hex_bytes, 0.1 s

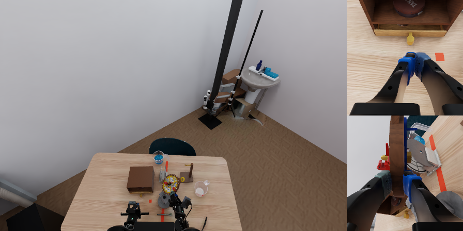R 3 1037 332, -28 16 95, 50 87 0, 16. L -227 1102 283, -2 57 82, 100 -1 2, 1. Camera 1204, 0 71 71, 100 -1 0

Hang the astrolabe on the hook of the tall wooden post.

83082383C7E382671BFFF800800800800800800FC2
